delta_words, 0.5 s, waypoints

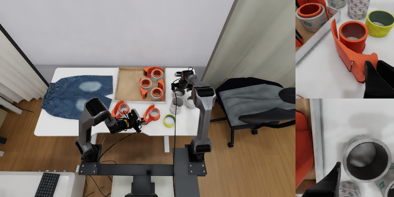R 253 980 607, 0 99 11, 100 0 -1, 99. L -26 974 362, 72 57 40, 49 0 -87, 12. Camera 1061, 1 88 48, 100 -1 0

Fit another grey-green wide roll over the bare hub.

R down 26 near 1 tipaway 0 open 1 L right 0 tipaway 0 close 1
